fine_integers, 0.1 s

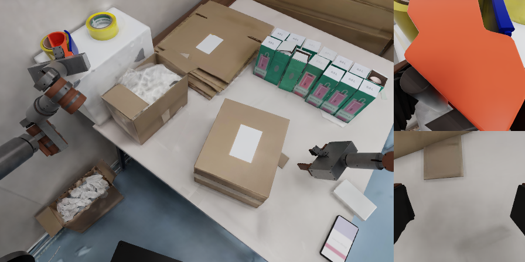R 593 -449 839, 25 48 -84, 89 -46 0, 72. L 576 419 1090, 66 49 -57, 60 -80 0, 51. Camera 133 -151 1678, 47 14 -87, 29 -96 1
59294,-44946,83861,-23581,-14305,-6933,7194,57631,41904,109000,-24230,-8049,-12639,5073

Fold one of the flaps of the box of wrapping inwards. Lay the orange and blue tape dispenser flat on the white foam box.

59301,-40984,82885,-22343,-14366,-7891,7200,57861,43283,107530,-23913,-8547,-12459,1064
